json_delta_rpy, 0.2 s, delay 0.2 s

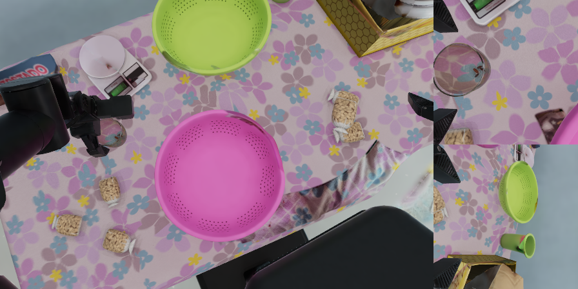R 276 -450 298, 76 29 -58, 38 -93 4, 103. L 491 270 89, 0 0 -100, -97 25 0, 103. Camera 196 57 951, 17 -7 -98, -38 -92 0

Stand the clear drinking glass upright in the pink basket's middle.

{"left": {"position": {"x": -0.6, "y": 0.0, "z": -11.4}}}
